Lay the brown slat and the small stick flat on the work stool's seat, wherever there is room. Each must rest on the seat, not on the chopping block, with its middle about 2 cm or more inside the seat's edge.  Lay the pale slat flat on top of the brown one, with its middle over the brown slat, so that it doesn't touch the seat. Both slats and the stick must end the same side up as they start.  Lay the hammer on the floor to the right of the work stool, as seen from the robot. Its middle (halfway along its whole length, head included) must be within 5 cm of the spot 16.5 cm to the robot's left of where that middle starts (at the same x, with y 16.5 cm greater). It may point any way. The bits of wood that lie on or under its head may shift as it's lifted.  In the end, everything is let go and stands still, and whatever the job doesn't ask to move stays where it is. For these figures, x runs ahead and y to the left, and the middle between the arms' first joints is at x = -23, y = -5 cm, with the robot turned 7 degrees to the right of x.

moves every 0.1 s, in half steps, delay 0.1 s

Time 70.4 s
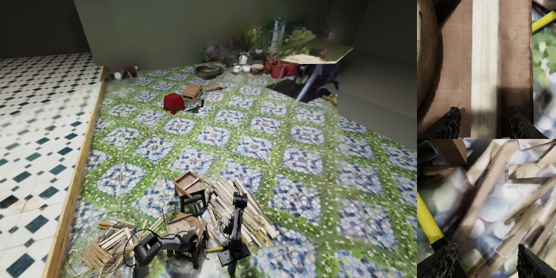C538 R536902460457589515542505591049 L472860407511592537593503463047

L493406491500502500508
L481374474497506503500
L454358445491512511500
L433362419483516519500
L415392395475520526500
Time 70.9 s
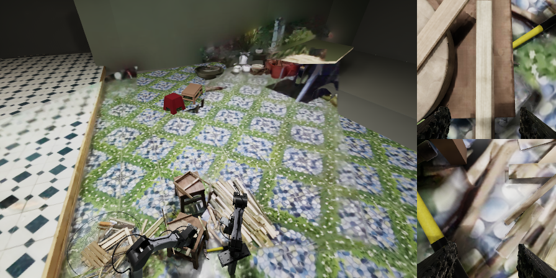C538 R536902460457589515542505591049 L472842407514591539592503461055

L406416385469522532500
L413442388468522530500
L424452393468522528500
L437464409473518521500
L451468422478516516500
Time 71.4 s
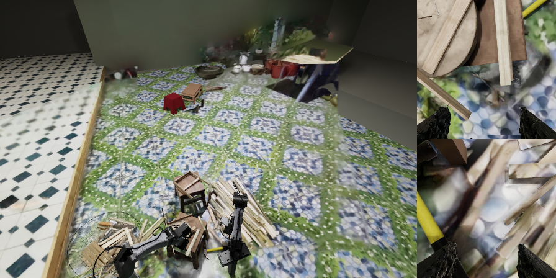C538 R536902460457589515542505591049 L460826395504595530587511453055

L465484439480510511500
L477494453483508510500
L484496461487506505500
L488494467488506503500
L490496467488506502500
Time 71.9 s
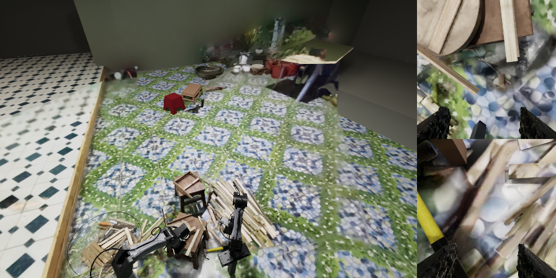C538 R536902460457589515542505591049 L456824391499597525585514449055

L490494467488504502500
L489494469490504502500
L489494469490504502500
L491494470490504502500
L491494470488504502500
L492494468488504502500
L491494470488504502500
L491496470490504502500
L491496470490504502500
L491496470490504502500
L491496470490504502500
L492496468488504502500
L492494473491502500500
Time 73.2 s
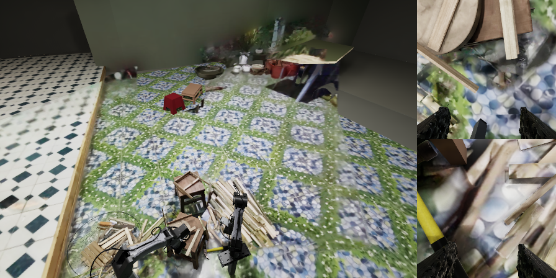C538 R536902460457589515542505591049 L456824390499597524584514448055

L492494477493502501500
L492494479494502499500
L494494480494502499500
L494494480494502499500
L494494480494502499500
L493494482494502499500
L493494482494502499500
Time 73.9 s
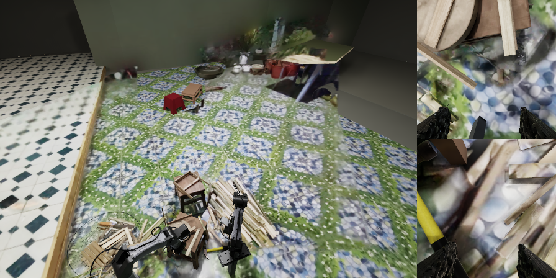C538 R536902460457589515542505591049 L456824389499597522584513447055

done
